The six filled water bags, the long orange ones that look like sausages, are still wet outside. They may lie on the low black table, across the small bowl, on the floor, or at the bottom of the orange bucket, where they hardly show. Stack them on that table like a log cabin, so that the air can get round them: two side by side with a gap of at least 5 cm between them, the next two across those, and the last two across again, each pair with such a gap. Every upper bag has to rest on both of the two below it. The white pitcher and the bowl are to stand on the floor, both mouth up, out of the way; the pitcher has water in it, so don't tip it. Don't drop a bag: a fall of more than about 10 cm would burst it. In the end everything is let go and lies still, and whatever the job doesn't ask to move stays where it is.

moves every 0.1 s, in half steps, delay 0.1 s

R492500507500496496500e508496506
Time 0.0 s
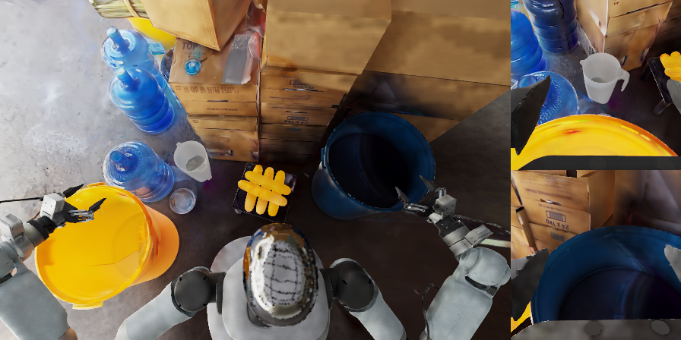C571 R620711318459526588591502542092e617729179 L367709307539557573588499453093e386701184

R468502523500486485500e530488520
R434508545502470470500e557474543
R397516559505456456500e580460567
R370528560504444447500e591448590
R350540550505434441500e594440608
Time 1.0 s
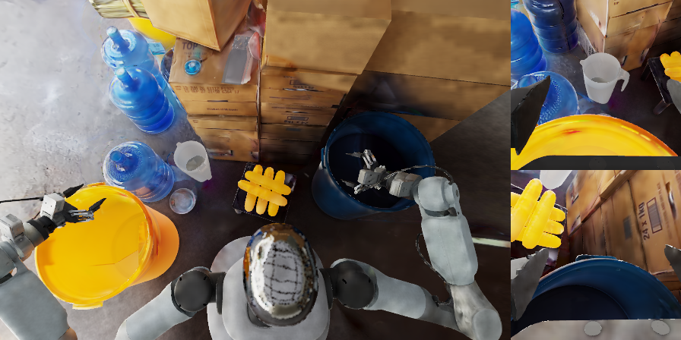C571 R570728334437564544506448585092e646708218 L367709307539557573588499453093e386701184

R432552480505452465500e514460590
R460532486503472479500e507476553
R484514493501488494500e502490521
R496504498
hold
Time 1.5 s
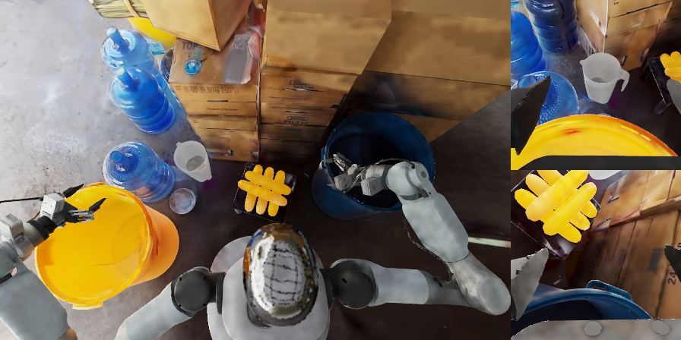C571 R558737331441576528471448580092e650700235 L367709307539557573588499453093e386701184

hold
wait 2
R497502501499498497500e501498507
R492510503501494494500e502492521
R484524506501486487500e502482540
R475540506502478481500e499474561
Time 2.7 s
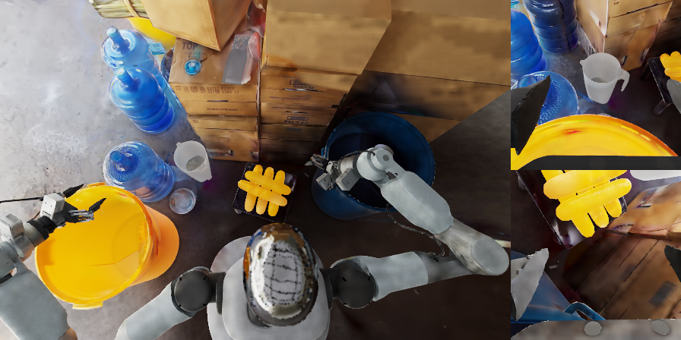C571 R548752334457589515432457560092e646691261 L367709307539557573588499453093e386701184

R447590496505442460500e437466638
R444592492505436460500e421470640
R446592489505432460500e406476635
R446590489507430459500e391482629
R443588485509428460500e379488621
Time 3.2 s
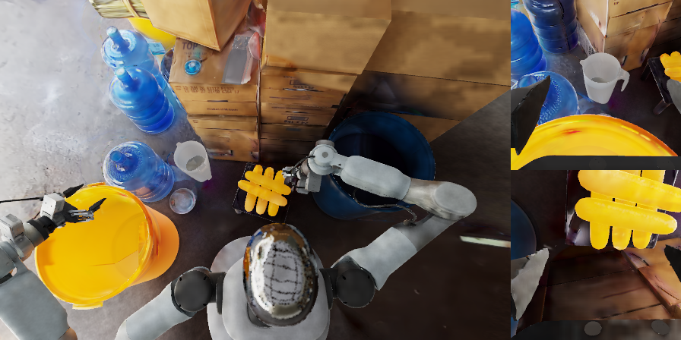C571 R536772334482598505403481516092e631683291 L367709307539557573588499453093e386701184

R440584482510428463500e370496608
R440578482509428465500e364502592
R438572481510430467500e362506578
R438564481511432472500e363510561
R440556477510436474500e369514546
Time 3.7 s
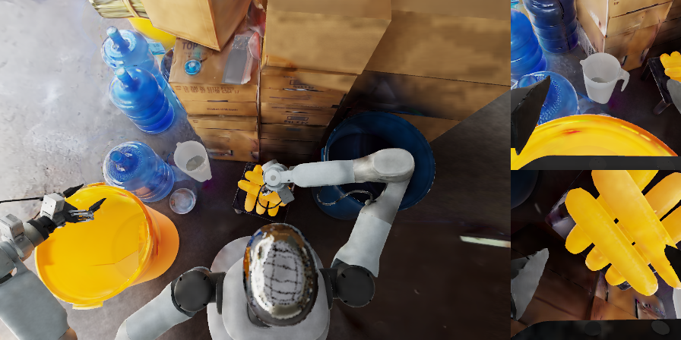C571 R519793330510598515416517448092e595683318 L367709307539557573588499453093e386701184

R440548477511442476500e377516534
R442542478509448480500e386516523
R450534480507454484500e404514513
R459526484508464488500e424512507
R469520486506474492500e444510503
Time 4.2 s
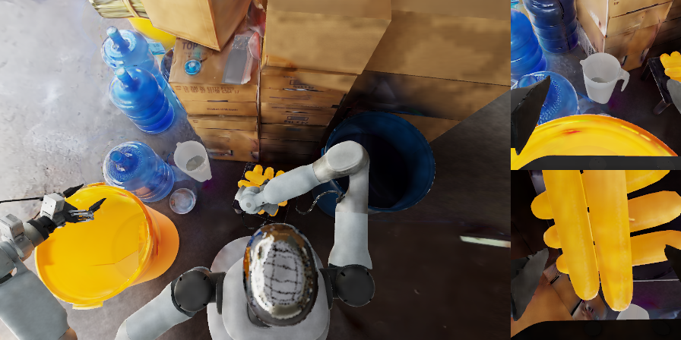C571 R504803325516594530453534419092e568686325 L367709307539557573588499453093e386701184

R484512493504484495500e466506502
R496506498502494496500e487502501
hold
hold
hold
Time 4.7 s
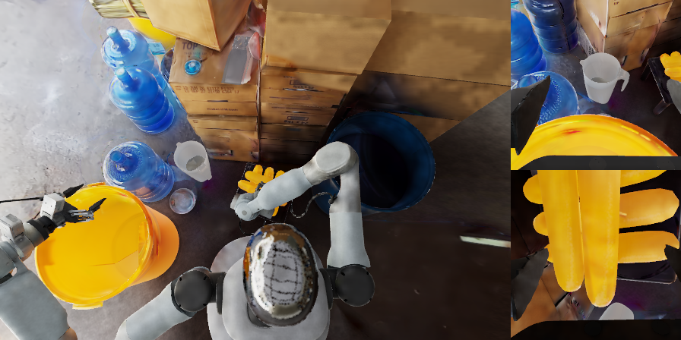C571 R501805324516593534462537415092e561688326 L367709307539557573588499453093e386701184

hold
R503524512500500500465
R504542520500498500465
R509548519500500500472
R508528512500502500489
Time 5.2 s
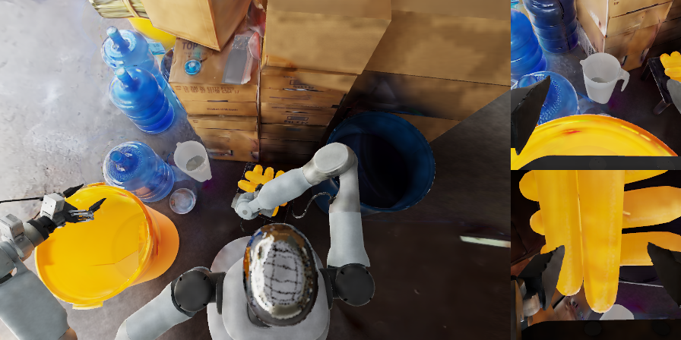C571 R501810326515593534463538415064e561691326 L367709307539557573588499453093e386701184

R507522510e496506500
R503522512e496506500
R504522515
R502518510
R502514505
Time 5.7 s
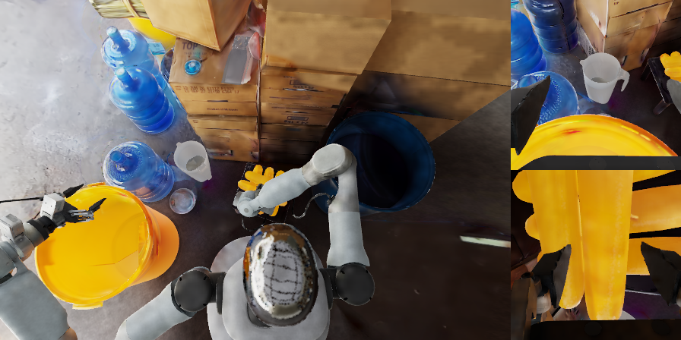C571 R502816329516593534462538415058e561694326 L367709307539557573588499453093e386701184

R502512505
R502512505
R502512505
R502510505
R502510505
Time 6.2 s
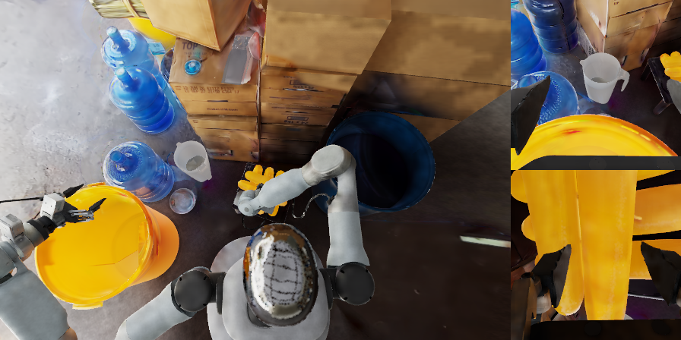C571 R502819330516593534462538415058e561696326 L367709307539557573588499453093e386701184

R501506503
hold
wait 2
R500504500
R502510501
R502512501
